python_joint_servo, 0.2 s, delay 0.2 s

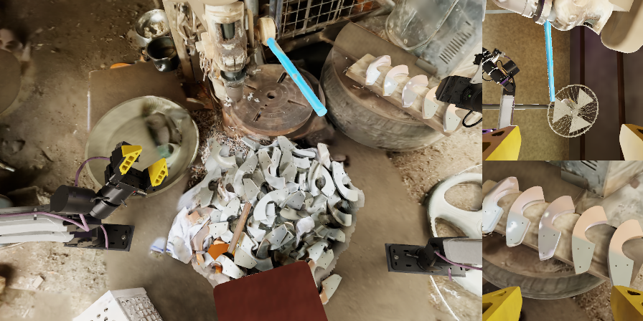R joints 6 82 84 -47 15 14, 394 -497 435, 71 -18 -68, -24 -97 1, 55. L joints -71 49 16 60 -18 -102, 142 240 488, 57 -70 43, 3 54 84, 62. Camera -81 0 1021, 39 7 -92, 7 -100 -4
right.servo_j([0.107, 1.432, 1.471, -0.818, 0.255, 0.240])
right.gripper.move(0.055)
left.servo_j([-1.243, 0.859, 0.274, 1.053, -0.313, -1.787])
left.gripper.move(0.062)

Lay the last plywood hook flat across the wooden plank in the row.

finish()
